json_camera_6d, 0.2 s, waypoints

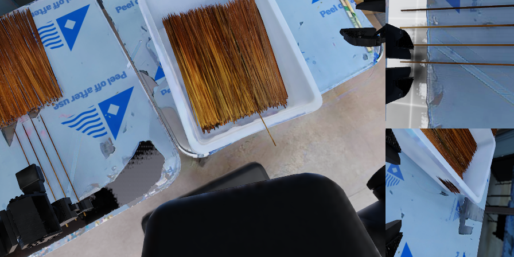R 412 -298 708, -67 -32 67, 58 -79 19, 82. L -329 242 770, 2 22 97, 87 -48 9, 12. Camera 823, 0 -20 -98
{"right": {"position": [0.412, -0.298, 0.708], "rotation": [-0.468, -0.517, -0.716, 0.578, -0.792, 0.194], "gripper": 0.082}, "left": {"position": [-0.329, 0.242, 0.770], "rotation": [-0.491, -0.847, 0.204, 0.871, -0.483, 0.090], "gripper": 0.012}}

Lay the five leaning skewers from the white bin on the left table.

{"right": {"position": [0.412, -0.298, 0.708], "rotation": [-0.468, -0.517, -0.716, 0.578, -0.792, 0.194], "gripper": 0.082}, "left": {"position": [-0.309, 0.226, 0.742], "rotation": [-0.489, -0.848, 0.206, 0.872, -0.481, 0.091], "gripper": 0.024}}
